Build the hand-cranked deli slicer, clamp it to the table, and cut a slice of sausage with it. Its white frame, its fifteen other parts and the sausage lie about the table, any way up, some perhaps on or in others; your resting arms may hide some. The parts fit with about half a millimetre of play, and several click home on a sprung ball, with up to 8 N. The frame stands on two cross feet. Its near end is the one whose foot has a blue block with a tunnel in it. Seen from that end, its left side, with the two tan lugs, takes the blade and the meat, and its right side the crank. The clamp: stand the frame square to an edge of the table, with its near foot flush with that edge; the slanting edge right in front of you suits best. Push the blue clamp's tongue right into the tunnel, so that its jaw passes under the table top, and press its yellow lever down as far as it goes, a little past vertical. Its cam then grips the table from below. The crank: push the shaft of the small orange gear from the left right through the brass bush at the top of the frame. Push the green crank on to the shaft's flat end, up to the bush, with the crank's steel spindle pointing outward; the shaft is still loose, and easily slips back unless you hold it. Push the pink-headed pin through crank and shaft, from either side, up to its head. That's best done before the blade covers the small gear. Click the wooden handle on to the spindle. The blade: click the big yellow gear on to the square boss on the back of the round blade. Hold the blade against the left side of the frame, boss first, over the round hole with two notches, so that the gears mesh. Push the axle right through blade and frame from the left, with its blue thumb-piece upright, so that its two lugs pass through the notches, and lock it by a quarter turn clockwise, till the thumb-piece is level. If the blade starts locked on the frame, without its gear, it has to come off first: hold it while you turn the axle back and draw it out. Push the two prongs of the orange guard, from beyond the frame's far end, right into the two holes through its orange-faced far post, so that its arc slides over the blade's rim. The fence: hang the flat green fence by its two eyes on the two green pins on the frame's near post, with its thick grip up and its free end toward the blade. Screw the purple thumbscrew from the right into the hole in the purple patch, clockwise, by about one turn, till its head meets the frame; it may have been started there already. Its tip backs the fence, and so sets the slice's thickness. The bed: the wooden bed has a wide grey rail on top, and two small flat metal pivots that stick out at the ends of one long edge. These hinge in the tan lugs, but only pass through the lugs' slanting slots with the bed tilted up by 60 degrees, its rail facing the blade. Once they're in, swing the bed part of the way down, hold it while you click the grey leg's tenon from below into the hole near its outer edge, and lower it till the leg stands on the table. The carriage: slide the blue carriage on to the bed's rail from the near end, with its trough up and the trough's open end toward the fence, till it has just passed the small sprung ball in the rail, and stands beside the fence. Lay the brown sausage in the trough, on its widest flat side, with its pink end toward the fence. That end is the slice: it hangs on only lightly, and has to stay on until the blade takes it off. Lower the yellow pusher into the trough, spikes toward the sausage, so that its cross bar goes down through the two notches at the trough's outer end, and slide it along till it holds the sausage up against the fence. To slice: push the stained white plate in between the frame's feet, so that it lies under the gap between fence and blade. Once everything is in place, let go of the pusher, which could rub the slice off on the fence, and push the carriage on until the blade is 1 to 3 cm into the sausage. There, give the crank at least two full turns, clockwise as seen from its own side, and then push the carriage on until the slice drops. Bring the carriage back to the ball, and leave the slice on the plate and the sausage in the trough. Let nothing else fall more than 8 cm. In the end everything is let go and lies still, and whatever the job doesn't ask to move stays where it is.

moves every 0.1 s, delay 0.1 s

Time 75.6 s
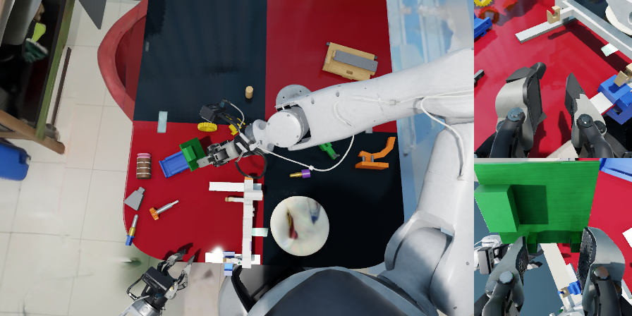C577 R476688291416551479535579550047e590604302 L469716235560521577578504438020e432652125

R488494498500498505490 L499481524505509510500
R497499499 L501480527506511513500
L498475530508512514500
L499477527507512514500
L496478526507511515500
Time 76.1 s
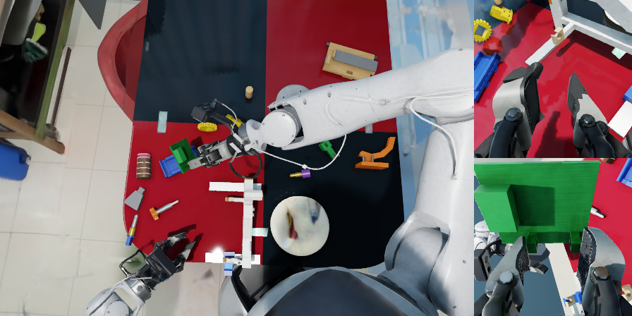C577 R473686290415547478531580551047e588605303 L469707246570528566561525425021e429653133

L495479524507511514500
L494480522507512514500
L495480521508512514500
L494480520508511514500
L494481517507511514500
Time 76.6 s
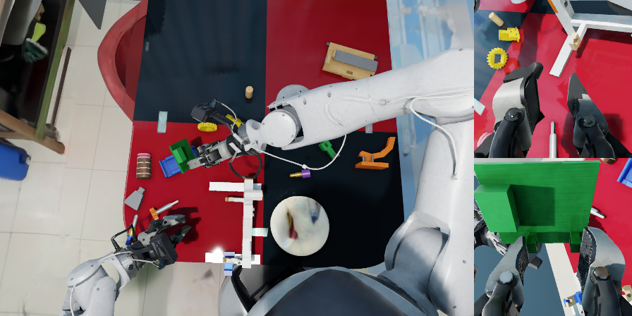C577 R473686290415547478531580551047e588605303 L468698256574540554534547419021e426652145

L494482516507512514500
L495483516507512514500
L495485515506510513509
L495486513506509511509e492481520
L495486513506510512506e492477521
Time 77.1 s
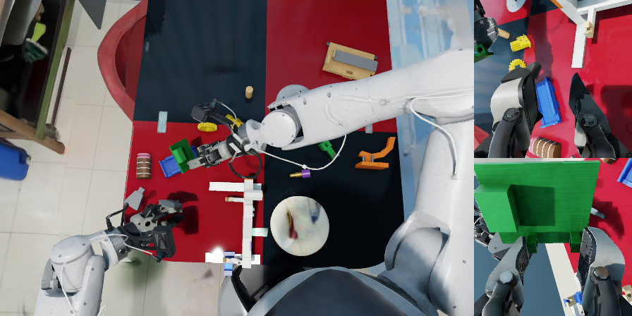C577 R473686290415547478531580551047e588605303 L466691262574551544506560421029e422647155

L494486513506511514500
L495483515507512514500
L495483516507512514500
L496482517507512514500
L497482517507512514500
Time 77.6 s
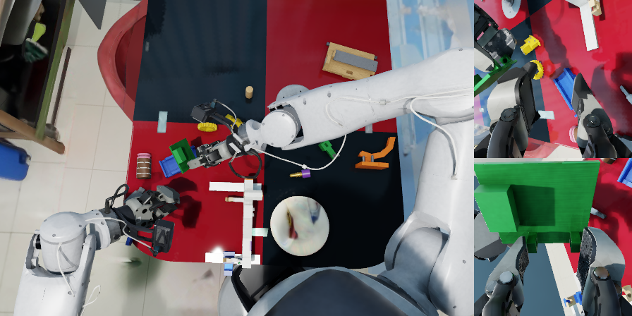C577 R473686290415547478531580551047e588605303 L464684268568565535473566430030e420637167

L497482518507512514500e500474525
L497483518507512514500e502473525
L497483518507513514500
L498483519507513514500
L498482520507512514505
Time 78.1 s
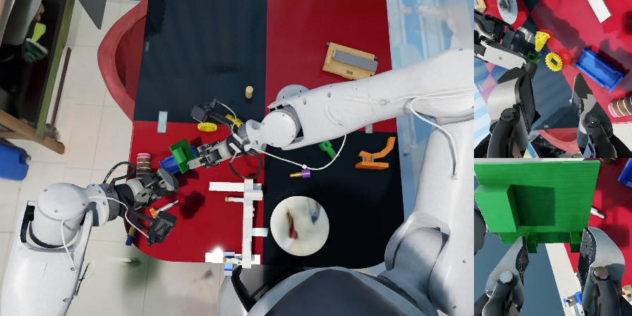C577 R473686290415547478531580551047e588605303 L463676277558576529443563447030e421626178

L499482520507512513505
L500483519506512512500
L500486516505510511500
L499488514504507509500
L499493508503504504500
